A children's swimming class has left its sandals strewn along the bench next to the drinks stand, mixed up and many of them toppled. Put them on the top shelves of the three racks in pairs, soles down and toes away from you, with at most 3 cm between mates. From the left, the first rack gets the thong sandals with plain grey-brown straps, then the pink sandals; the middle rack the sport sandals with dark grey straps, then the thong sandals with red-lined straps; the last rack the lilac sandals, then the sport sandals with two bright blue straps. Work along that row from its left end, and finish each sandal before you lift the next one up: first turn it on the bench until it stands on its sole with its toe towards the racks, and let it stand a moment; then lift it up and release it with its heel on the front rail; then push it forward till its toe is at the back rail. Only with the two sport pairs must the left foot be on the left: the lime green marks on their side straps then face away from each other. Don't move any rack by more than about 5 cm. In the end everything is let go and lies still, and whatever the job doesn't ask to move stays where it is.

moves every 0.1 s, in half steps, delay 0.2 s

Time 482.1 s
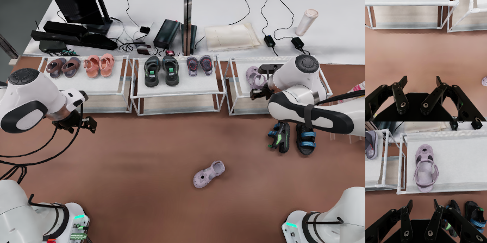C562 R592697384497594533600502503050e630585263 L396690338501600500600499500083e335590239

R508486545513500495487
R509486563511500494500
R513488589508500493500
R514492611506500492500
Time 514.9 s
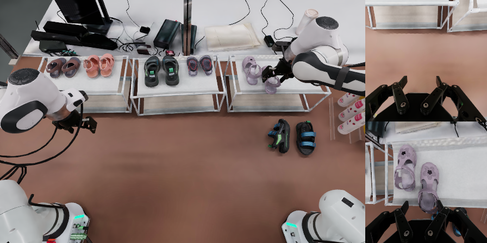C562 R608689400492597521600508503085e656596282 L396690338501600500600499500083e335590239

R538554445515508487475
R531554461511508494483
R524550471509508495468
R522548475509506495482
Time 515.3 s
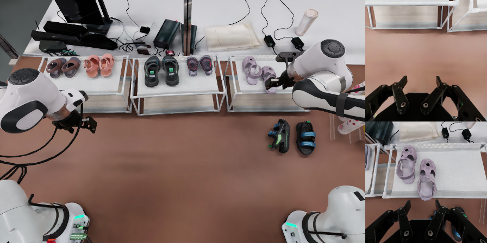C562 R610690393497594535600502503060e649587267 L396690338501600500600499500083e335590239

R525546489507506494477
R527546503503506493492
R529544518501506492493
R527542523498506490500
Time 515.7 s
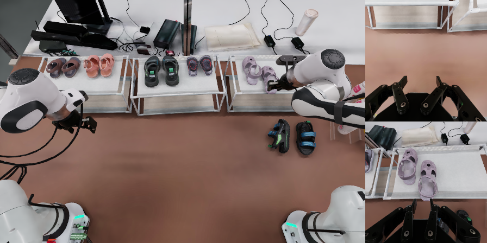C562 R609691394495591541600504503036e647587267 L396690338501600500600499500083e335590239

R522530543497504492500
R522522564496504494500
R522520582496504494500
R517528575494504499500
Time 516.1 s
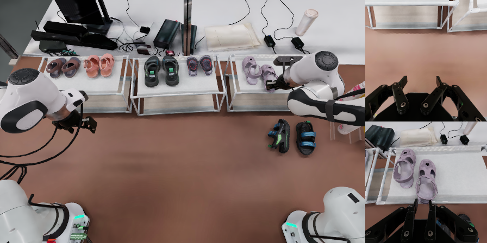C562 R610695401499590543600500502036e645589273 L396690338501600500600499500083e335590239

R512536567491502505500
R511538553490502507500
R513530545492502503500
R514520533493502501500
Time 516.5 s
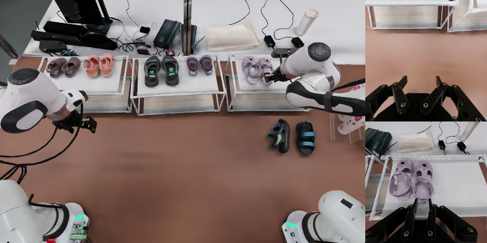C562 R611696411500590543600499501036e649593281 L396690338501600500600499500083e335590239

R514514524494502499500
R512510512
R513510506
R514510502
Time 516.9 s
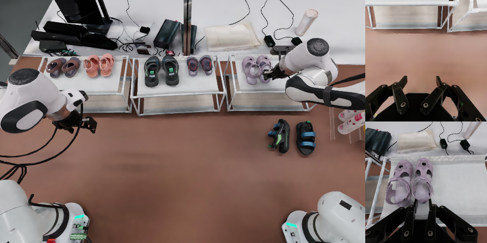C562 R611697416498591542600501501036e652596286 L396690338501600500600499500083e335590239

R515510500
R515510500
R515510500
R513510501
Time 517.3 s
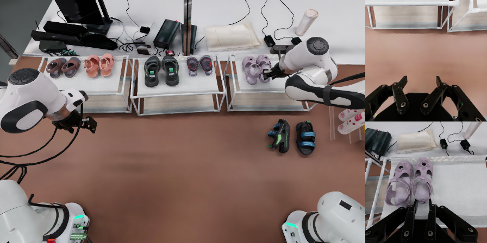C562 R611697416499591541600501501036e653597287 L396690338501600500600499500083e335590239

R509508500
R503504499
hold
hold
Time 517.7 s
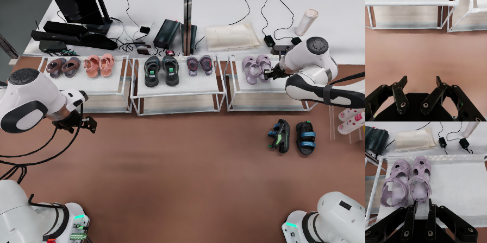C562 R613699416500592540600500500036e653597288 L396690338501600500600499500083e335590239

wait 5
R502498495
R501498492
R502490477501500498507
R501482463501500498507
R508458433498500499511
R516436404
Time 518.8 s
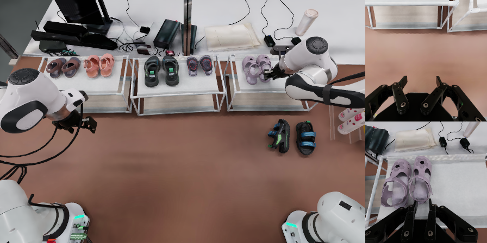C562 R611698416499592540600501501042e653596286 L396690338501600500600499500083e335590239

R546420378484502497520
R570424373475504491516
R574456388473504486515e420448399
R578476399470504484519e454470431
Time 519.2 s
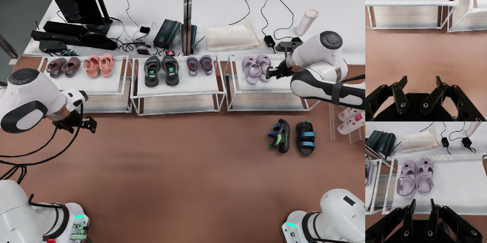C562 R612684405493593536600507502061e651591276 L396690338501600500600499500083e335590239

R576484403462504492517
R561488418465502500522
R546486437472500505508
R514498458483498510505
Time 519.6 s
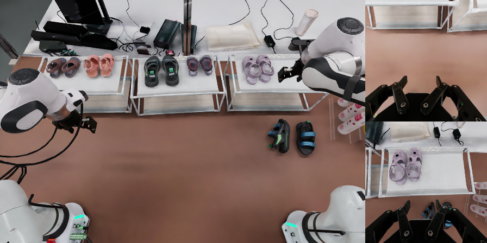C562 R625677393504598522600496499080e646586265 L396690338501600500600499500083e335590239

R493510466488498512500
R484518473491498511500
R483520475491498509500
R484520477491498509500
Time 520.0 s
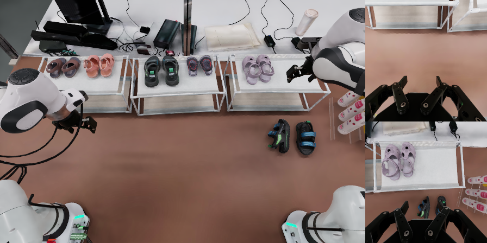C562 R629674390504598517600496499086e647586264 L396690338501600500600499500083e335590239

R486520478493498510500
R488520482494498508500
R495518487496500505500
R497514492
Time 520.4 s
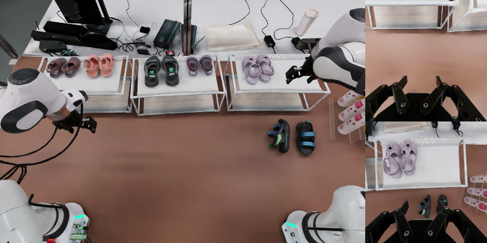C562 R627675389502599515600498499086e648586264 L396690338501600500600499500083e335590239

R497508497
hold
hold
hold
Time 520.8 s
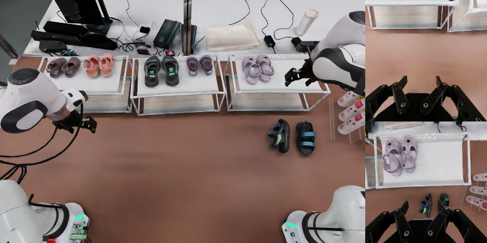C562 R627677387500599513600500499086e648586264 L396690338501600500600499500083e335590239

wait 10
R502500501e503500499
R503500499502504501500e503500497
R505500498502512501500e502500496
R508500497501520503500e499498493
R509502495501530503500e498498490
R510504493503536503500e495496487
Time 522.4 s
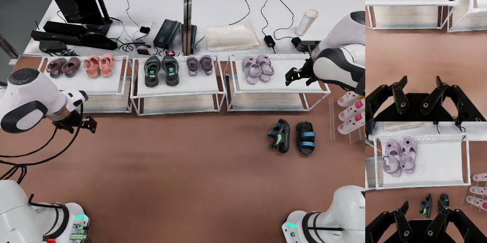C562 R628676388500599514600500496086e648586264 L396690338501600500600499500083e335590239

R512506492503544503500e491496485
R516508489502550505500e488494484
R520512489502558505500e485494485
R525516489502564505500e481494485
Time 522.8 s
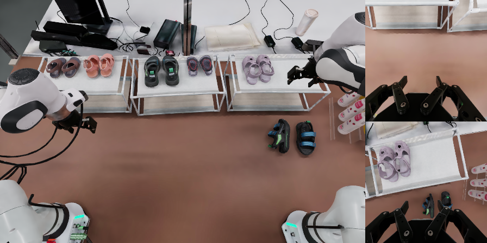C562 R629676387500599515597504478086e648586262 L396690338501600500600499500083e335590239

R527522488501568503500e475494487
R530526487501572503500e470492489
R533532486498576504500e464492493
R537538486498580504500e460494495
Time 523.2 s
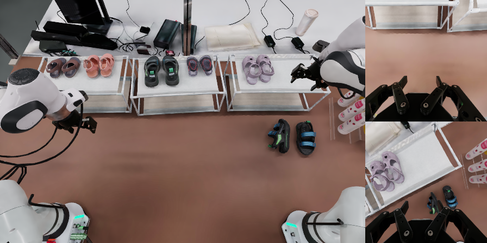C562 R633677386500599517585509449086e648585259 L396690338501600500600499500083e335590239

R540546485497584503500e456494500
R541554486497588503500e456494505
R542560484497590503500e457496509
R545564483497592503500e458496512
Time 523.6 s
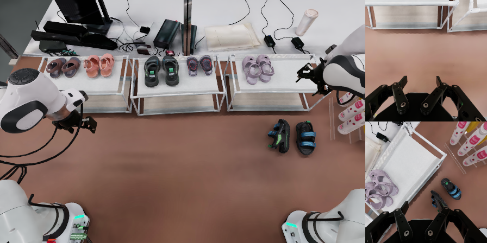C562 R638679384501599517558513419086e645584257 L396690338501600500600499500083e335590239

R547568479496592505500e460498515
R546572477493594506500e465500519
R547576473493594506500e468500523
R545580472492594507500e471502526
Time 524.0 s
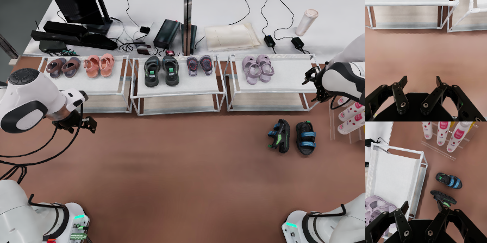C562 R644686381504599516515515402086e642584256 L396690338501600500600499500083e335590239

R544582469494594508500e474502528
R545584468492592507500e478504530
R544586465492592507500e482504531
R541586462492590507500e483504532
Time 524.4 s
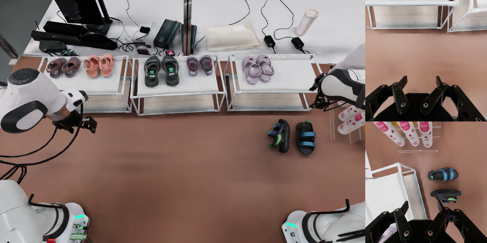C562 R651694378505599512468513406086e639584258 L396690338501600500600499500083e335590239

R538584460492588507500e488506532
R534584458492584507500e491506531
R532582457491582509500e494506532
R530578458491578509500e497506531
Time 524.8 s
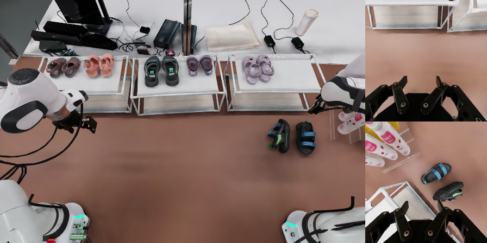C562 R657702373505599509431510429086e638584260 L396690338501600500600499500083e335590239

R527576459490574507500e499506532
R522572460490568507500e500506530
R518568460490564507500e500506529
R515564463492558507500e501506527
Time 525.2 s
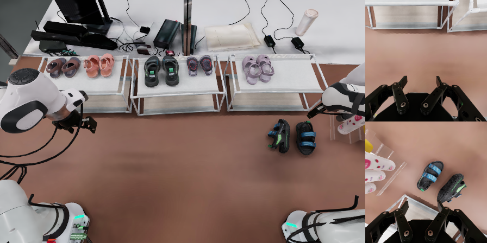C562 R662710368503600505409505459086e638584261 L396690338501600500600499500083e335590239

R514560464493552506500e502506525
R513554466492546503500e503506523
R511550470492538503500e503506523
R507544475492530503500e504506521
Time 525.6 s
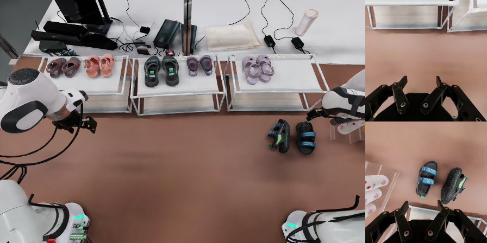C562 R664715365501600503401502483086e638585263 L396690338501600500600499500083e335590239

R505538480492522503500e504506521
R501534483493514501500e503504519
R498532484493510501500
R498530486495508502500
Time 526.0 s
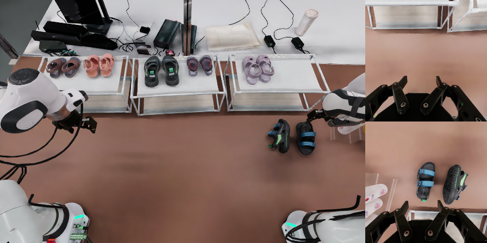C562 R666717363500600502400500494086e639585264 L396690338501600500600499500083e335590239

R498530486496508500500
R498530486496506500500
R497526488496504500500
R499518493
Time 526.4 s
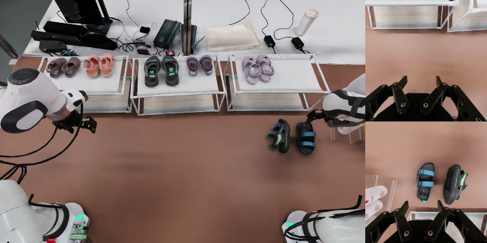C562 R665718362500600502400500496086e639585264 L396690338501600500600499500083e335590239

R501508498
hold
R501496503
R499494502
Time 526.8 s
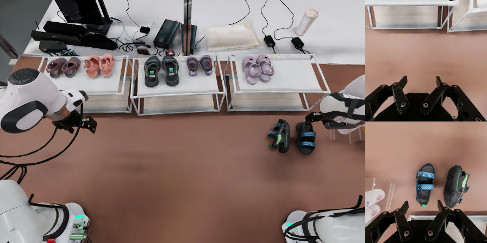C562 R665721361500600500400500497086e639585266 L396690338501600500600499500083e335590239

R499494502
R499494502
R499494502
R499494502
R499494502
R498496499
R498498499
R497498497
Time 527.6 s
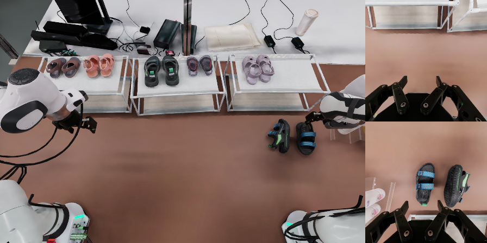C562 R665721362500600501400500497086e639585266 L396690338501600500600499500083e335590239

R497498497
R499498497
R499498497
R499498497
R499498497
R499498497
R499498497
R500502496
R500508496497502501500
R500524491
R502540490497504501500
R502564490
R506588492498504499500
R509600500
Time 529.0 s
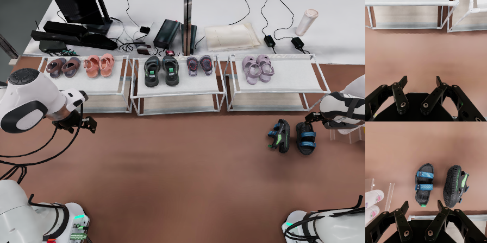C562 R664723360499600499400499499086e639586268 L396690338500600500600500500083e335590239

R510604502
R510590507
R510574507
R510552507
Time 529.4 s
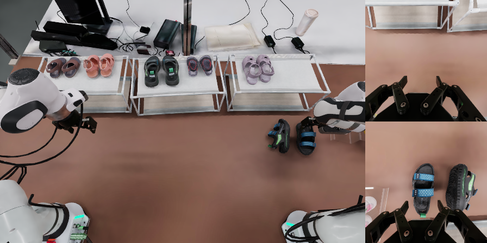C562 R664734359498600499400498502086e639588274 L396690338500600500600500500083e335590239

R511536509503496497500e485516537
R511524509503496497500e485512528
R511520509502494496500
R509518509502494496500
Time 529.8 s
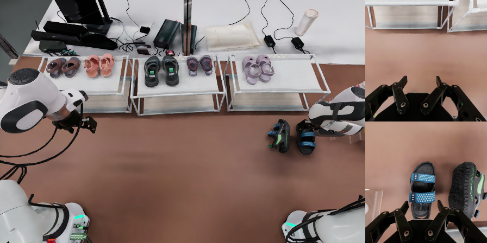C562 R664739359498600499400498502086e638590278 L396690338500600500600500500083e335590239

R511518509502494496500
R514520508502494496460
R515520507502494495460
R513518506500496496460
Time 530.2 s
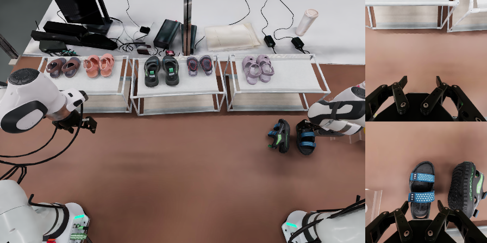C562 R664739359498600499400498502085e637590279 L396690338500600500600500500083e335590239

R506516505499498497460
R499514502499498497460
R499514502499498497460
R499514502499498497460
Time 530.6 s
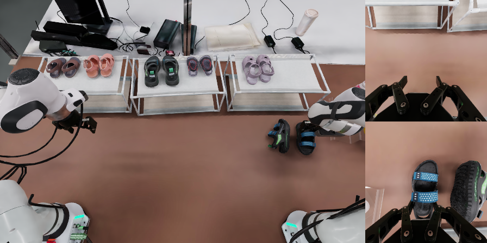C562 R666739360499600500400499501060e637590279 L396690338500600500600500500083e335590239

R499514502
R499514502
R499514502
R499514502
R499510502
R499504502
R499490502498494499490
R499478502498488499490
R497474497498468499490
R497472492498450499490
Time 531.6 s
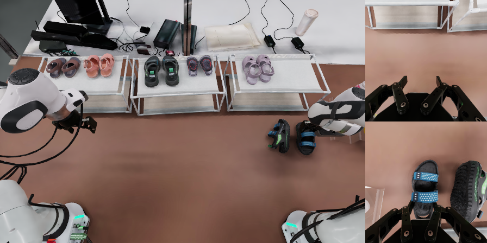C562 R666739360499600500400499499060e637590279 L396690338500600500600500500083e335590239

R496474485498430499490
R496474479498420499490
R496474474498414499490
R496474470498410499490
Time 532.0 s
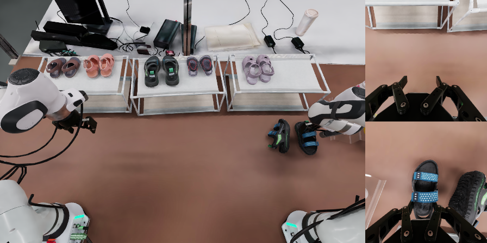C562 R665739360500600500405500470060e637590279 L396690338500600500600500500083e335590239

R496472465500410500490
R496472461500408500490
R495472458500408500490
R495472458500408500490
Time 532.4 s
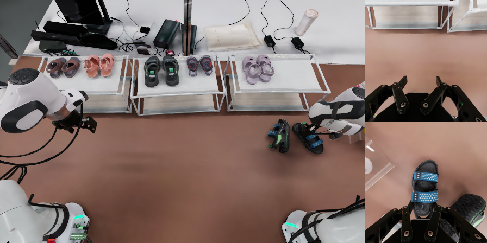C562 R665739358500600500428500431060e638590279 L396690338500600500600500500083e335590239

R496472461498408499490
R495472463498408499490
R495472463498410499490
R495472463500410500490
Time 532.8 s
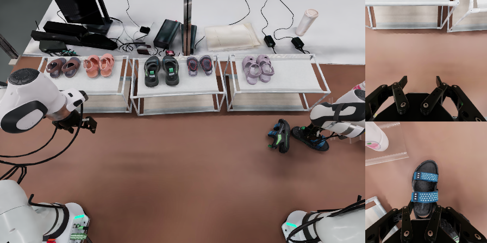C562 R665739355499600500467499406060e639589277 L396690338500600500600500500083e335590239

R495472463500408500490
R495472463501408498490
R495472463501408498490
R495472463501408498490
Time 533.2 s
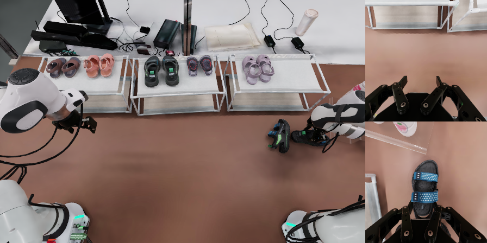C562 R664739353499600500513500401060e639589276 L396690338500600500600500500083e335590239

R497472462501408498490
R499472462501408498490
R499472462499408497490
R500472465501408498490
